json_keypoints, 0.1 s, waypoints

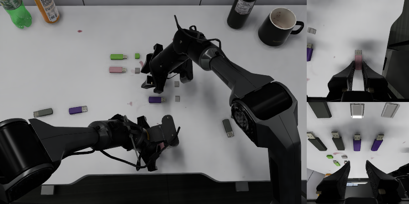R 393 3 50, -1 49 -87, -100 0 2, 42. L 196 -25 13, 7 -34 -94, -98 -21 1, 19. Camera 0 -1 852, 37 -2 -93, 0 -100 2
{"right": {"points": [394.2, -55.4, 155.1, 423.4, 3.1, 49.8, 361.6, 3.2, 50.9]}, "left": {"points": [188.0, 15.3, 125.7, 177.0, -29.4, 13.2, 215.1, -21.1, 12.9]}}

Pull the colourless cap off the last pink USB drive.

{"right": {"points": [396.5, -48.8, 163.9, 428.3, 10.9, 60.1, 366.4, 11.9, 60.1]}, "left": {"points": [188.7, 14.4, 137.6, 183.6, -28.8, 24.9, 210.3, -23.0, 24.8]}}
